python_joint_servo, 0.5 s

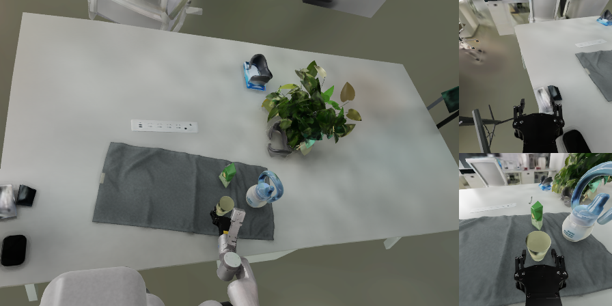R joints -41 41 9 -110 49 3 -20, 371 -467 56, 87 -25 -43, -28 -96 1, 69. L joints 4 15 -24 -115 14 56 -53, 462 324 120, 77 -24 -60, -28 -96 2, 70. Camera 15 14 1236, 43 -39 -82, -19 -92 34
right.servo_j([-0.716, 0.721, 0.150, -1.916, 0.860, 0.055, -0.354])
right.gripper.move(0.069)
left.servo_j([0.074, 0.261, -0.418, -2.008, 0.246, 0.970, -0.930])
left.gripper.move(0.070)

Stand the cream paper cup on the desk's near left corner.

right.servo_j([-0.646, 0.710, 0.142, -1.882, 0.854, 0.088, -0.334])
right.gripper.move(0.055)
